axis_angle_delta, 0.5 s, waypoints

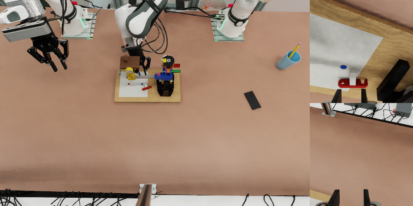R 509 -341 373, 54 17 -82, 27 -96 -2, 35. L 384 -47 84, 55 24 -80, -37 93 3, 30. Camera 840 27 936, -32 0 -95, -1 100 0

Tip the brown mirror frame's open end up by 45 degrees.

right position: 0.0 0.0 0.0; rotation: -0.65 -0.27 0.71 0.1; gripper: 3.6
left position: 0.9 0.1 -1.0; rotation: -0.71 -0.62 -0.33 0.9; gripper: 3.0
